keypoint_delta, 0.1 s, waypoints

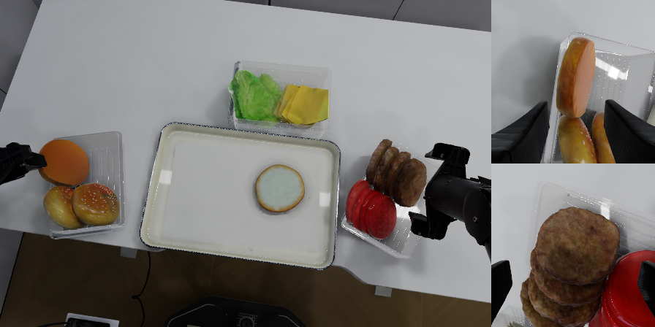R 311 648 166, 5 92 39, -23 39 -89, 100. L -383 636 201, 24 92 32, 90 -34 28, 44. Camera 755, 0 95 31, 100 0 0

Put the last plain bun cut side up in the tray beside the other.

R501499500499500500500500500 L490499503508492507503500502
